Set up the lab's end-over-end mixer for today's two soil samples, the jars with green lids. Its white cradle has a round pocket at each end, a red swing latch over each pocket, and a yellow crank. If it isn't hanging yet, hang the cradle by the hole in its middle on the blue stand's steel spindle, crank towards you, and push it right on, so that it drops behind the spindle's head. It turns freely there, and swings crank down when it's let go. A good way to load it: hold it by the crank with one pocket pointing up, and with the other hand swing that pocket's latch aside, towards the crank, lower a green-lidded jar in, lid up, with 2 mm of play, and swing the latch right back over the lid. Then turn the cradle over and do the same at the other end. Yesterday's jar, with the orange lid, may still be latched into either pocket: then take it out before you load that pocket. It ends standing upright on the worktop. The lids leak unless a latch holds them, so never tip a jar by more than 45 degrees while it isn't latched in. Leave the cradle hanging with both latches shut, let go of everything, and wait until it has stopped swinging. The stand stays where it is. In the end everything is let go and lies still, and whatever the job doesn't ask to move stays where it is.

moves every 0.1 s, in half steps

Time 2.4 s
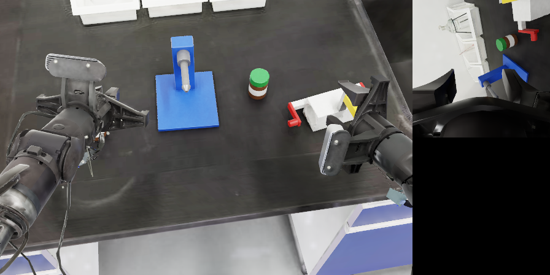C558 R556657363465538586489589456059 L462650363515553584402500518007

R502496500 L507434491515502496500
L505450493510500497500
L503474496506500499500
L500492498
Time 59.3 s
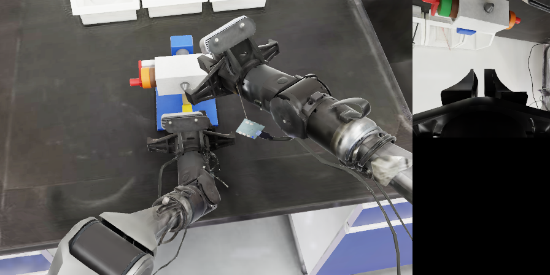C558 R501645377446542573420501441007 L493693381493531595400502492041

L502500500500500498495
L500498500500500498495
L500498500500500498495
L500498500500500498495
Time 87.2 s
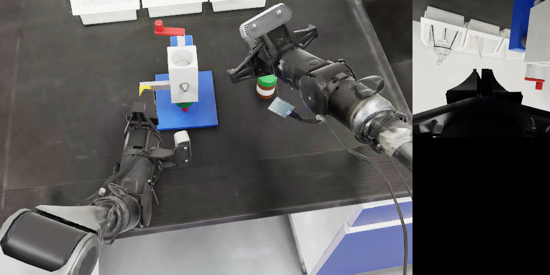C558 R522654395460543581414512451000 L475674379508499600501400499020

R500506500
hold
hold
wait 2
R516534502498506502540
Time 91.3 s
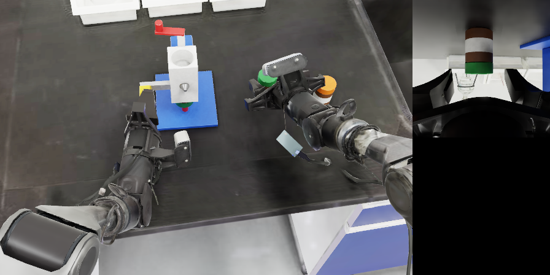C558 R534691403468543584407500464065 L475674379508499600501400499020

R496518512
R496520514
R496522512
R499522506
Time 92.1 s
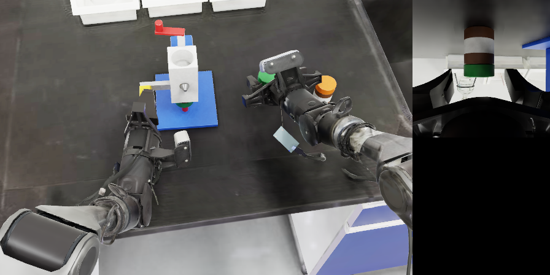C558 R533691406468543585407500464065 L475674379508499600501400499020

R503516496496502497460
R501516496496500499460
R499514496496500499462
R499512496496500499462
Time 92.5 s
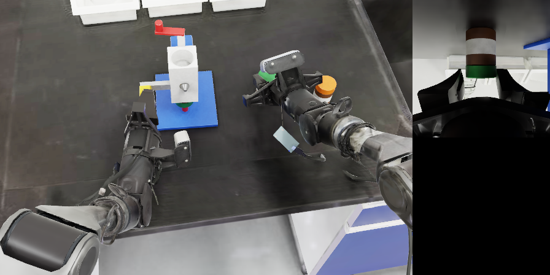C558 R534692406469543585406500465040 L475674379508499600501400499020

R499512496496500499462
R499512496
R498512498
R498510498
R499510496
R499510496
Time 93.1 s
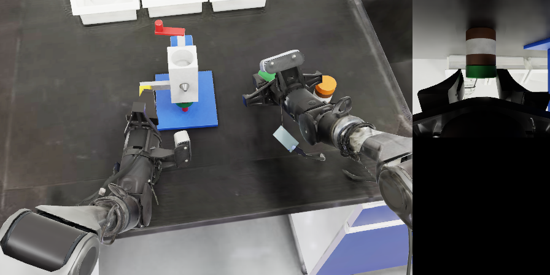C558 R534692407469543585406500465040 L475674379508499600501400499020

R499510496
R499508496
R499508496
R500508498
R500508498
R500508498
R500506498
R502506498
R502506498
R500506498
R500506498
R500506498
R500506498
R500504498
R500504498
R502504498
R502504498
R501458496
R501412494
R488376482500498498490
R475338476506494501490
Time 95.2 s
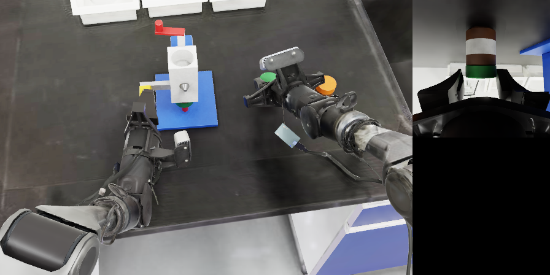C558 R534691403470552580406500465040 L475674379508499600501400499020

R456310468518490504490
R441294460523486507490
R434298451525484508490
R433312442523482507490
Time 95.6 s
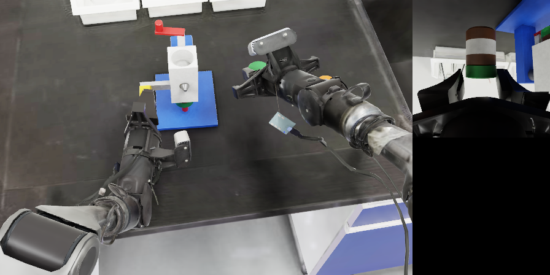C558 R526673394465554576409500459040 L475674379508499600501400499020

R427324444523482509490
R421328447523482509490
R403346471523486511490
R386358490523490511490
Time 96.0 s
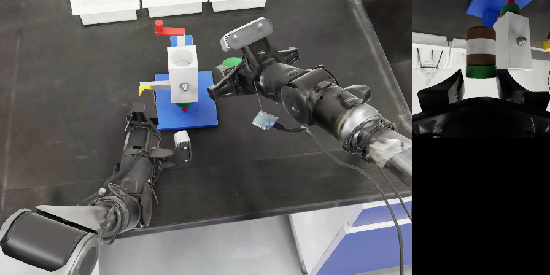C558 R510656384457554572414499449040 L475674379508499600501400499020

R388378509524496513490
R397404516523500511490
R422426526521500511490
R441430532523500511490
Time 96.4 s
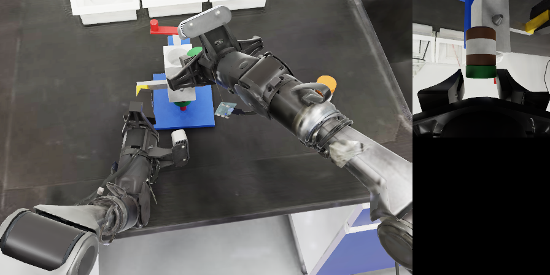C558 R497652384458554573413501450040 L474674379507499600501400499020

R446436543524498515490 L510500497
R449442551524496515490 L519498495
R464442543524494513490 L523498495502506502500
R478440531525494511490 L527496494502508502500
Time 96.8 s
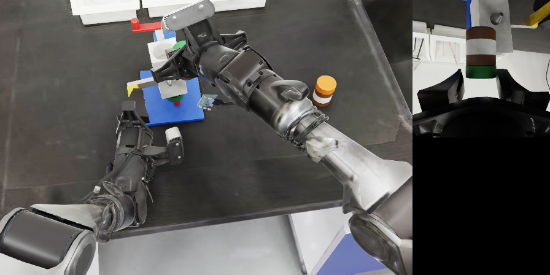C558 R491652389459553574413500451040 L470675380503500600500400500021

R485440522523494511490 L527494494502508502500
R487438520522494513490 L527494494502508502500
R487438520523494511490 L525494493502508502500
R487438520523494511490 L525494495502506502500
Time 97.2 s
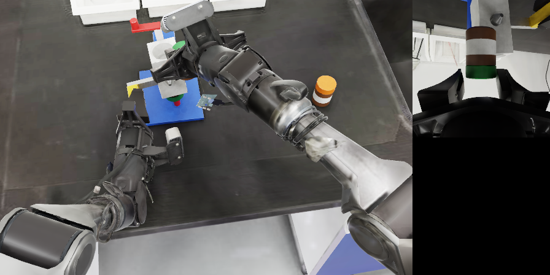C558 R491653389458553574413500451040 L470675380504500600500400500021

R487438520522494513490 L523494495502506500500
R487438520522496513490 L523494495502506500500
R487438520522496513490 L523494495502506500500
R487436520522496513490 L521494495502506500500
R487438520523494511490 L521494495502506500500
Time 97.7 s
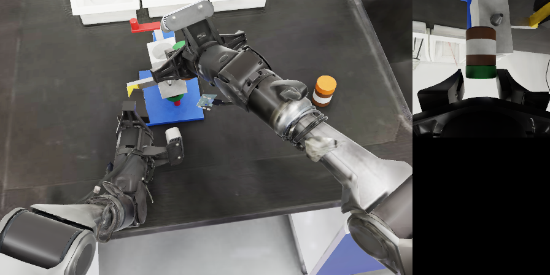C558 R491653389458553574413500451040 L470675380504500600500400500021

R487438520523494511490 L521494495502506500500
R487436520523494511490 L521494495
R487436518522496513490 L521494497
R487438518522496513490 L519494497
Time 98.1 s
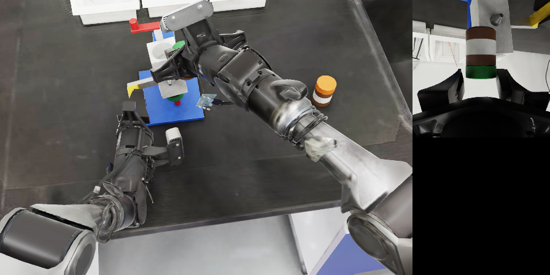C558 R491653389458553574413500451040 L470675380504501600500400501021

R487438518522496513490 L519494497
R487438518523494511490 L519494497
R487436518523494511490 L519494497
R487438518525494511490 L519494497
R487438518523494511490 L519494497
R487438518523494511490 L519494497
R487436518523494511490 L517494496
R487436518523494511490 L517494496
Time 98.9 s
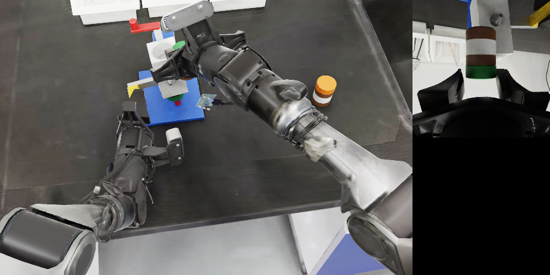C558 R491653389459553574413500451040 L470675380504501600500400501021

R487436518523494511490 L517494496
R487436518522494513490 L517494496
R487436518522494513490 L517494496
R487436518522496513490 L517494496
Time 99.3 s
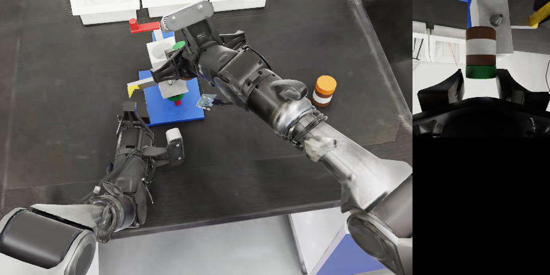C558 R491653389458553574413500451040 L470675380504501600500400501021

R487436518522496513490 L517494496
R487436518522494513490 L517494496
R487436518523494511490 L517494496
R500500500500500500490 L517494496
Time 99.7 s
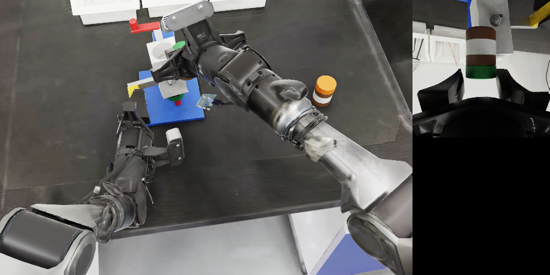C558 R491653389458553574413500451040 L470675380504501600500400501021

L517494496
R498488502 L514494498
R493464507511498506490 L506494501
R493464507511498506490 L504494501
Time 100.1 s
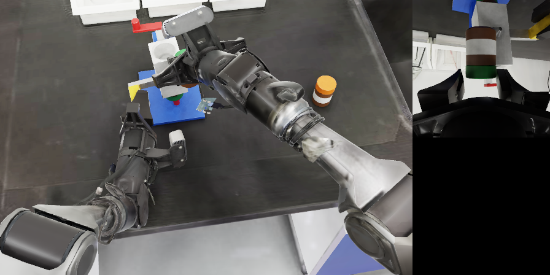C558 R491657388461557572412500452040 L472675379506500600500400500020

R504462499511498506490 L504494501
R515460492509498505490 L504496501
R524460485509498505490 L502496502
R528434486515496508490 L495498503
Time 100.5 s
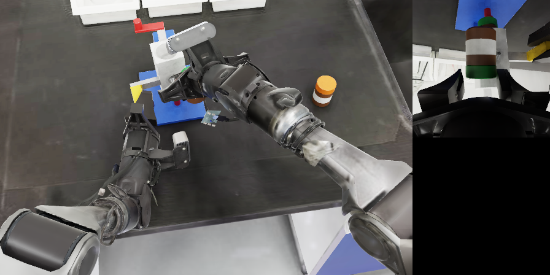C558 R495666384463563568412501452040 L474675379508500600501400500019

R529398494522496515490 L489500505
R532386500526496516490 L489500505
R544384506528494516490 L489500505
R553384509528492516490 L489500505
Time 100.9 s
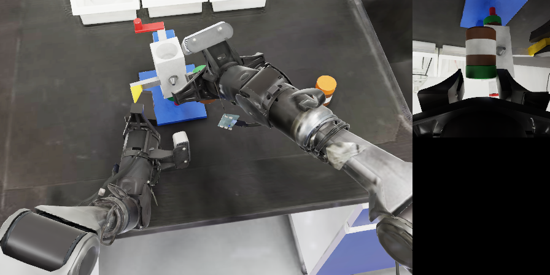C558 R501661382460560569413499451040 L474675379508500600501400500019

R557384512530494518490 L489500505
R553386513532494519490 L491500505
R542390514530496516490 L492500503
R526402514528498514490 L492500503
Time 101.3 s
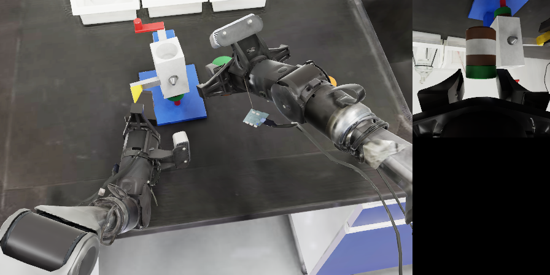C558 R508655382456555571414498449040 L474675379508500600501400500019

R537400513530500514490 L492500503
R551392513534500515490 L492500503
R542398514532502515490 L494500503
R526406516528502514490 L494500503
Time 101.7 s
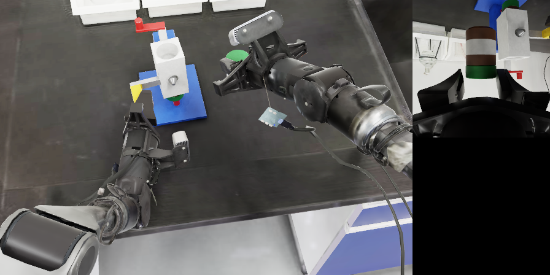C558 R515651382454550574415499448040 L474674379508500600501400500019

R512418516525502511490 L496500501
R506426513523502509490 L496502501
R508426515521504511490
R508426515521504511490
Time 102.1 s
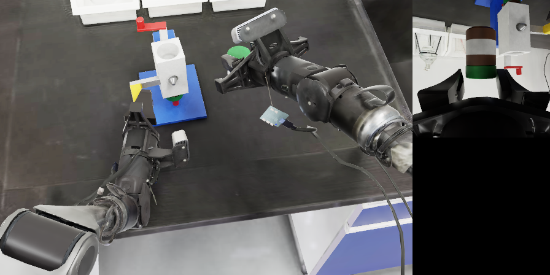C558 R515648383453547575415499448040 L474674379508500600501400499019

R506436513519502509490
R505454511513502506490
R501474506508500503490
R500490502
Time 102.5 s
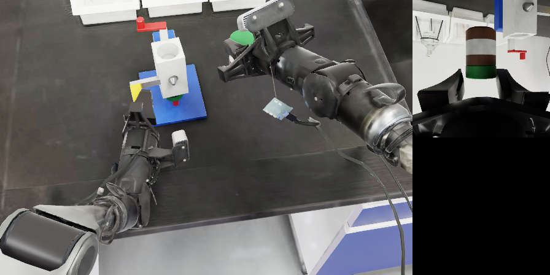C558 R516641384453540578414501448040 L474674379508500600501400499019

hold
hold
hold
hold
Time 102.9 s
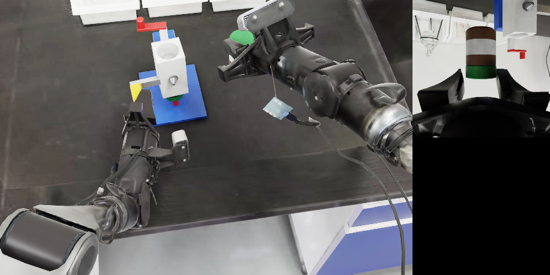C558 R515641384453540578415500448040 L474674379508499600501400499019

L492502503500498500500
L485502508500496498500
L481502509500494498500
L481502509498494498500
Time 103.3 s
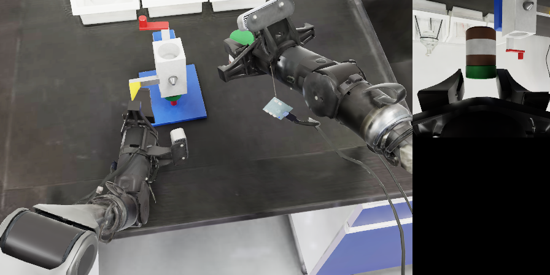C558 R515641384452540578415500448040 L473674380507499600500400499019

L481504509498494498500
L481504509498494498500
L476504511498494498500
L476504511498494498500
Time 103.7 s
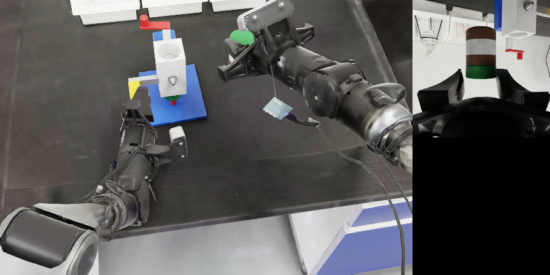C558 R515641384452540578415500448040 L472674381506498600499400499019

L478504511498494498500
L481506507496494499500
L483506506496494499500
L483506506
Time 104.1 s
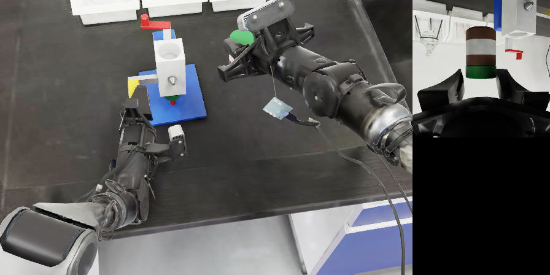C558 R515641384452540578415500448040 L472674381505498600499400498019

L483506506
L483506506
L485506504
L487508504
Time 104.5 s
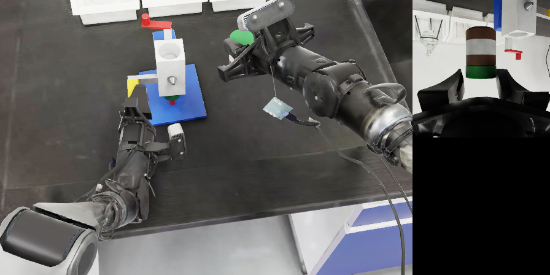C558 R515641384452540578415500448040 L471674382504498600499400498019

L488508502
L490508503
L492510503
L492508501
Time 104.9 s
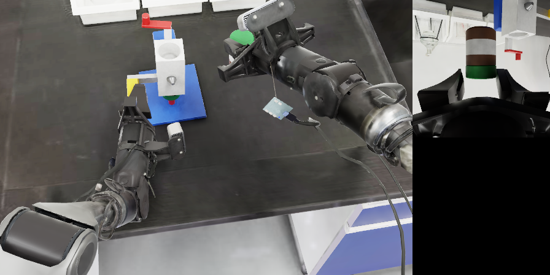C558 R515641384452540578415500448040 L471674382504498600499400498019

L494508499
L496508499
L496508499
L496506499
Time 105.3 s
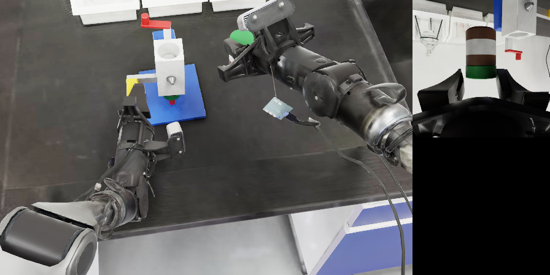C558 R515641384452540578415500448040 L470674382503499600499400499019

L496506497
L498506498
L498504498
L498504498
L498504498
L500504498
L500504498
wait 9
L495500503502502500500
L491498507502504502500
L489498509
